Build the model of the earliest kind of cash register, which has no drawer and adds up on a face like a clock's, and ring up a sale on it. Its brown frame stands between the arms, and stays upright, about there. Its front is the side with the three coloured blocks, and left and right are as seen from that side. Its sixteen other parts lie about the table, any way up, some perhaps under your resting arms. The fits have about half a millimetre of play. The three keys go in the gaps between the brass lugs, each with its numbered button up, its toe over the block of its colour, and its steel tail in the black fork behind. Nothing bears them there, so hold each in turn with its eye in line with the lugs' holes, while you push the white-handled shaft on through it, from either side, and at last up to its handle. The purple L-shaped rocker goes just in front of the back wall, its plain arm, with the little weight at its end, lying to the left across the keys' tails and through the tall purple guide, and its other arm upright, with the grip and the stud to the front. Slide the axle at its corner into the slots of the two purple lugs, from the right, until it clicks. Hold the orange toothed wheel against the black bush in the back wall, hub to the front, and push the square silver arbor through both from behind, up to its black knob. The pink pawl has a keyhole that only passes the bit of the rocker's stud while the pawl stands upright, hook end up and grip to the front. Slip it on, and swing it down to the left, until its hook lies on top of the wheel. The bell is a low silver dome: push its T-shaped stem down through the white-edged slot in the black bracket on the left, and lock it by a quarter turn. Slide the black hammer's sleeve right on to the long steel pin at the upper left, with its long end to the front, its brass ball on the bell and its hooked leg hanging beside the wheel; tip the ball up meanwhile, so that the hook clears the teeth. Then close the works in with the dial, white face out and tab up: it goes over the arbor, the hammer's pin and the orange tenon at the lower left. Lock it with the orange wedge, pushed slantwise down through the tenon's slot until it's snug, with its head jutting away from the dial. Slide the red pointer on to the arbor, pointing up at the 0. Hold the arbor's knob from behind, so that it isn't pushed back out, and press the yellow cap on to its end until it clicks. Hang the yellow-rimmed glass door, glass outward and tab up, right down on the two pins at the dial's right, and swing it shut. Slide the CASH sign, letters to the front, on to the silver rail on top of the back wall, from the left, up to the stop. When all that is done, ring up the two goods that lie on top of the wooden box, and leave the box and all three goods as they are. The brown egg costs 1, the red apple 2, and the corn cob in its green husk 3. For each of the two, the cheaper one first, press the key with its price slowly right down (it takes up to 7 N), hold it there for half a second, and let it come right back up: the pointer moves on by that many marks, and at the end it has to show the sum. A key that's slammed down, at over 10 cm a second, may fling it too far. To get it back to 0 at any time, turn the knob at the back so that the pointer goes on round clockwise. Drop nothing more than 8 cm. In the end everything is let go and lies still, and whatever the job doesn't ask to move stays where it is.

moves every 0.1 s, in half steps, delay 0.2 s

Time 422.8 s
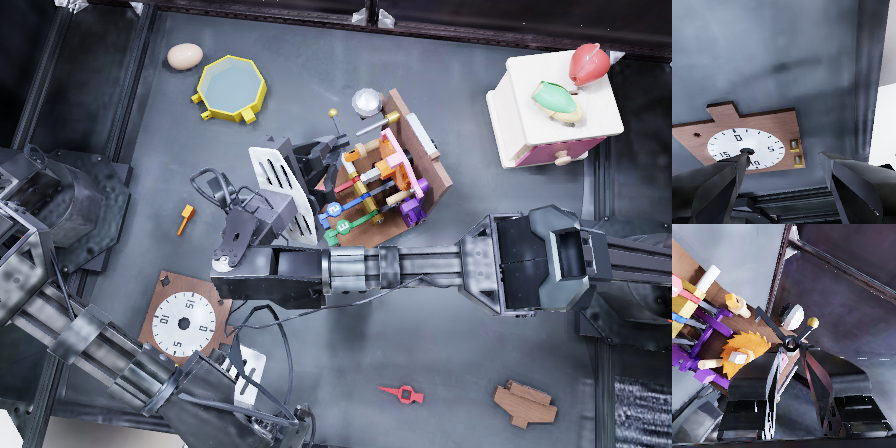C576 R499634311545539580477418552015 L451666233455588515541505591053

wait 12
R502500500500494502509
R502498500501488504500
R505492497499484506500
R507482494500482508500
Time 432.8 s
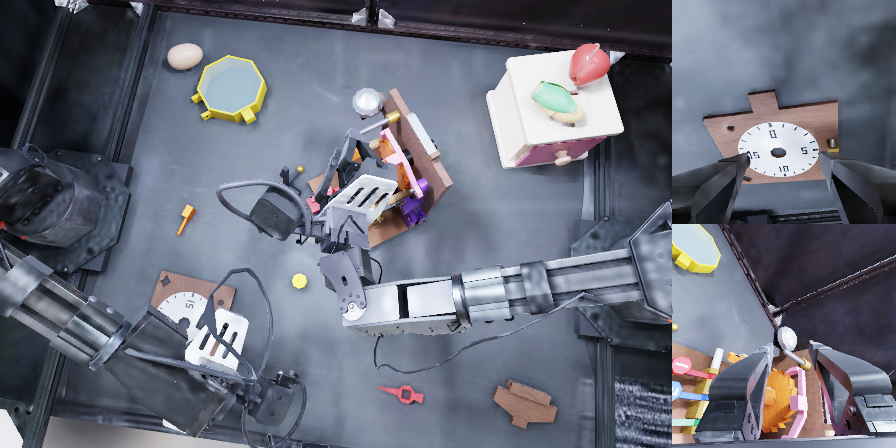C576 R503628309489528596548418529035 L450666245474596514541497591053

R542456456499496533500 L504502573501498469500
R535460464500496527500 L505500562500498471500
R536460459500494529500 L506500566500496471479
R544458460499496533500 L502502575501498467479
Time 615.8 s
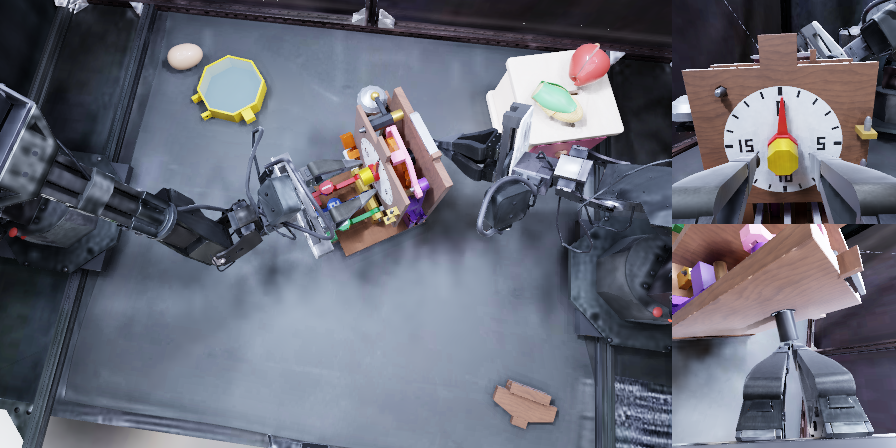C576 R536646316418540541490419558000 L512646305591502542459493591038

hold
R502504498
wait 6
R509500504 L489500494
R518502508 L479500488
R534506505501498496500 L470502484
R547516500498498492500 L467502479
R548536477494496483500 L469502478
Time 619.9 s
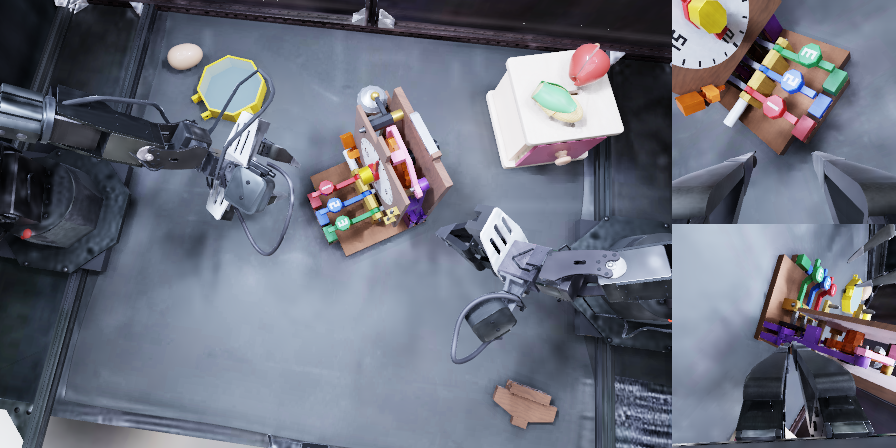C576 R536653284437570533444429543000 L483662307566575501545459579043

L484528557515522540500
L477524562511520541500
L473522563507518541500
L463518565505518544500
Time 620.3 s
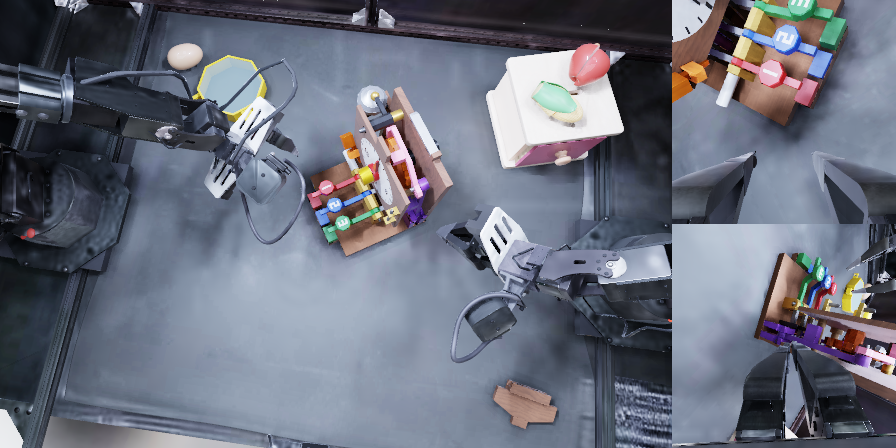C576 R537653284437570534444429543000 L479666316549587502563463568043

L460514568505518542500
L473510545502512528500
L470508541500510527500
L470506539498512529500
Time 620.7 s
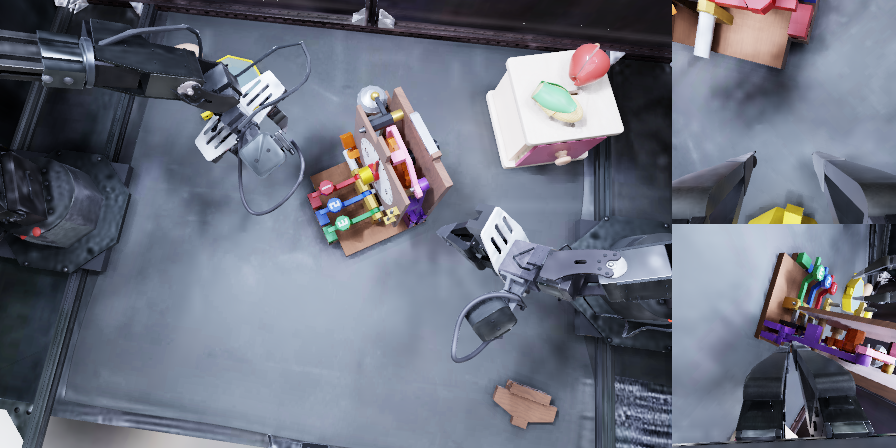C576 R537653284437570534444429543000 L472667327528596503577476559043

L467506544498510529500
L469502537497506523500
L475502528496506521500
L480502523496506517500
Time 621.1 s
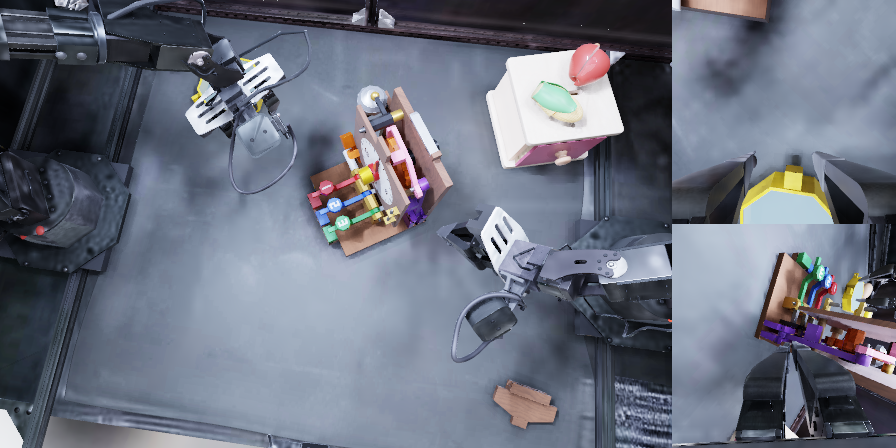C576 R537653284437570534444429543000 L466667335513599502584488553043

L485502516497504513500
L488504513496504511500
L492504510496504511500
L492506510496502509500
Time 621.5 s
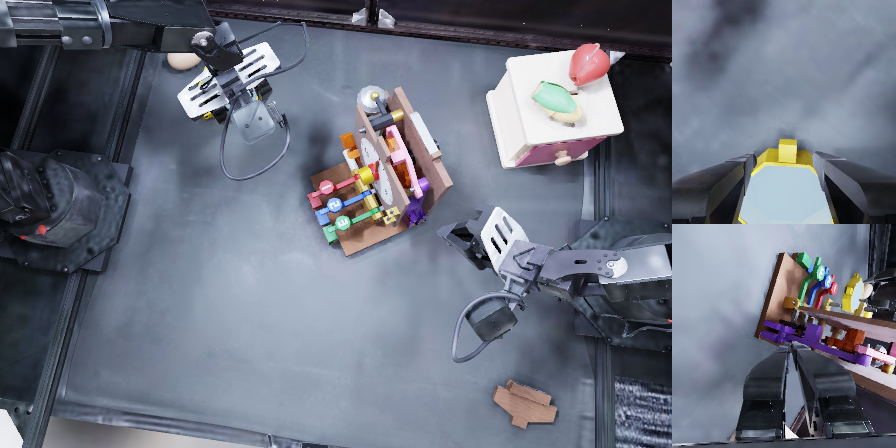C576 R537653284437570534444429543000 L462666339505600501586495551043

L493504508498502509500
L493504508498502509500
L495504507496504509500
L499506504497502505500
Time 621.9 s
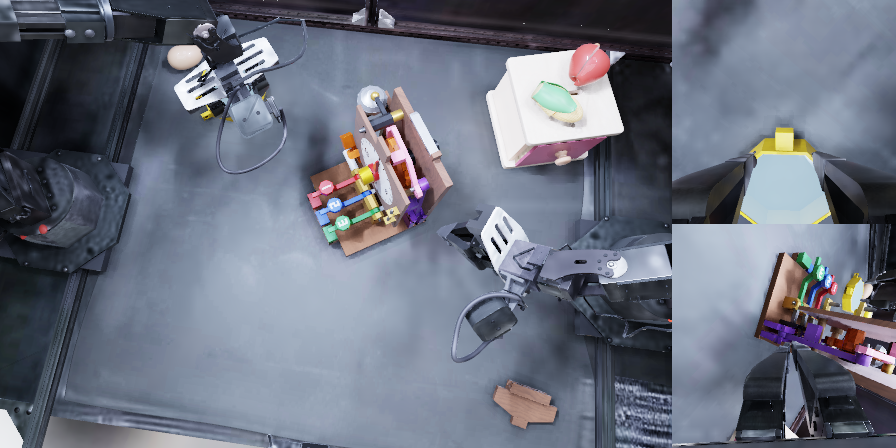C576 R537653284437570534444429543000 L460666341501600501587499550043

L500508500
L503506497
L502506498
L502508498
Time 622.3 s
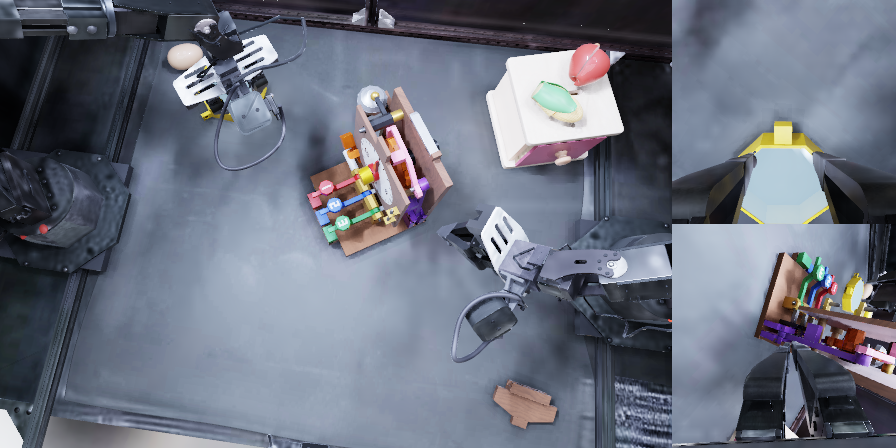C576 R537653284437570534444429543000 L459666342499600501587501549043

L502506498
L503504497
hold
hold
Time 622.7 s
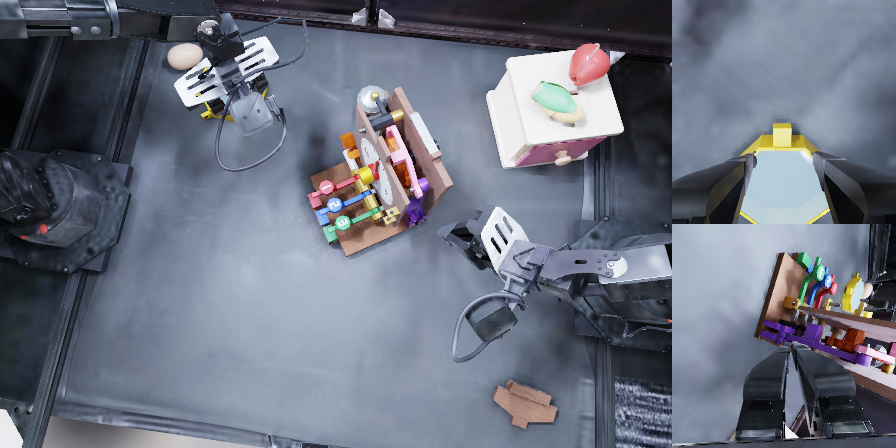C576 R537653284437570534444429543000 L459667342498600500587502550043

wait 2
L500508498
L500518500
L500530500
L497538497
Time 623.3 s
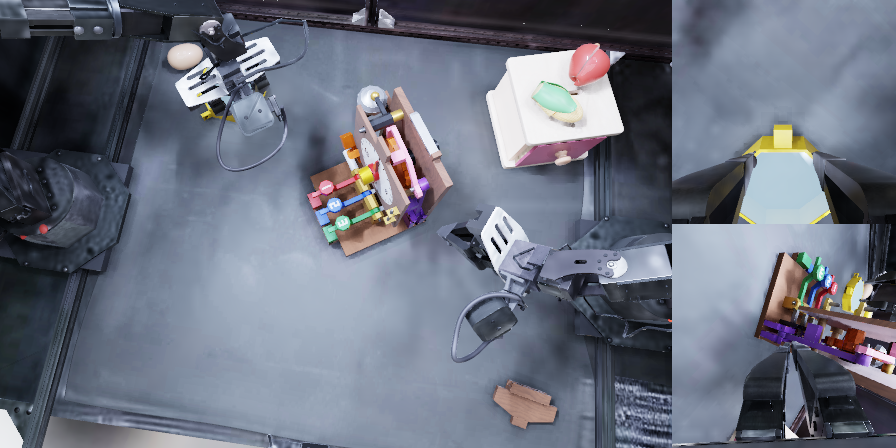C576 R537653284437570534444429543000 L459667342498600500587502549043

L493536495
L490532494
L491528496
L490528494
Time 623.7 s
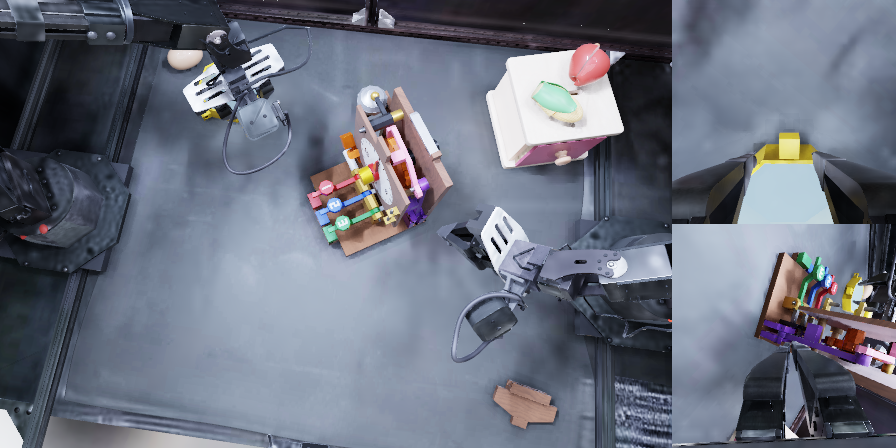C576 R537653284437570534444429543000 L461672343499600500587501549043

L490520494
L489518494
L489520496
L490524494
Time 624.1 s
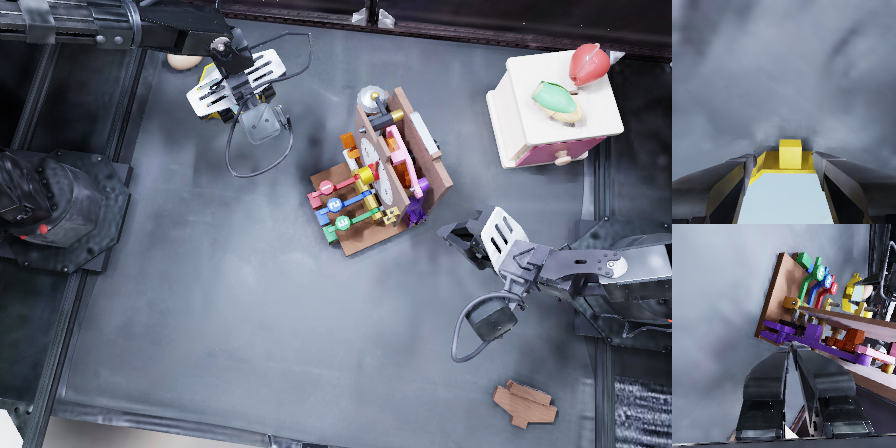C576 R537653284437570534444429543000 L461675343499600500587501549043

L490520494
L489512494
L489508494
L489508494
